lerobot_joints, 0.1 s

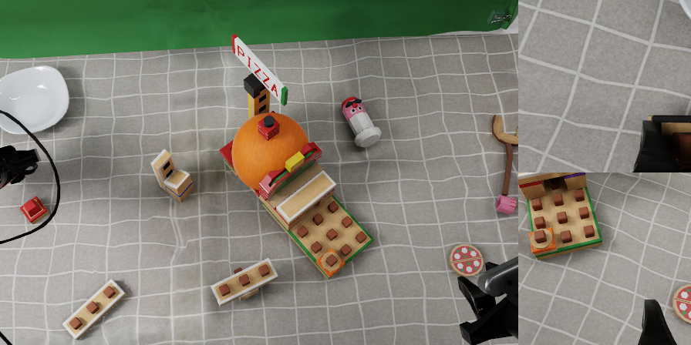R joints -7 48 -32 31 40 -45, 240 -249 169, 65 25 -72, 36 -93 0, 36. L joints 12 115 -84 3 34 -8, 486 417 59, 45 15 -88, 31 -95 0, 31. Camera 94 41 929, 38 -3 -92, -7 -100 0
{"right_j1.pos": -7.3, "right_j2.pos": 48.4, "right_j3.pos": -31.9, "right_j4.pos": 31.1, "right_j5.pos": 40.5, "right_j6.pos": -44.5, "right_grip.pos": 36, "left_j1.pos": 12.3, "left_j2.pos": 115.5, "left_j3.pos": -84.1, "left_j4.pos": 3.5, "left_j5.pos": 33.5, "left_j6.pos": -7.9, "left_grip.pos": 31}

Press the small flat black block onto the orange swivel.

{"right_j1.pos": -7.5, "right_j2.pos": 48.7, "right_j3.pos": -31.9, "right_j4.pos": 31.7, "right_j5.pos": 39.7, "right_j6.pos": -44.3, "right_grip.pos": 35, "left_j1.pos": 7.5, "left_j2.pos": 113.2, "left_j3.pos": -83.7, "left_j4.pos": 3.3, "left_j5.pos": 36.9, "left_j6.pos": -7.0, "left_grip.pos": 17}
